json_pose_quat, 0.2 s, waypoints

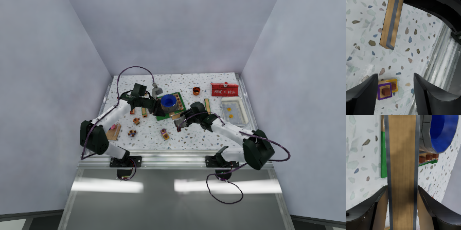R 274 -81 131, 47 64 -61, 61 27 75, 31. L 253 60 186, 10 -83 -55, -74 -43 51, 38. Camera -208 -47 932, 51 5 -86, 1 -100 -5
{"right": {"position": [0.274, -0.081, 0.131], "rotation": [0.064, 0.417, 0.794, 0.437], "gripper": 0.031}, "left": {"position": [0.253, 0.060, 0.186], "rotation": [0.412, 0.814, -0.336, 0.235], "gripper": 0.038}}

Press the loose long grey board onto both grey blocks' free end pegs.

{"right": {"position": [0.259, -0.032, 0.168], "rotation": [0.057, 0.275, 0.809, 0.516], "gripper": 0.000}}
